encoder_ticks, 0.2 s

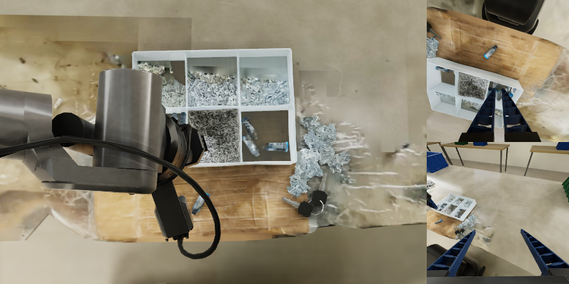R joints 50 -45 -71 -130 63 -66 51, 241 -413 239, 75 31 -59, 39 -92 0, 101. L joints -102 53 -93 -122 -91 -62 -20, 294 68 68, 2 -9 -100, -33 94 -9, 12. Camera 190 -2 893, 15 0 -99, 2 -100 0
2620,1532,1235,568,2770,1301,2632,101,890,2655,985,659,1013,1340,1818,12

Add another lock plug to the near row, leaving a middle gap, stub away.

2620,1532,1235,568,2770,1301,2632,101,918,2691,977,667,1005,1371,1957,5
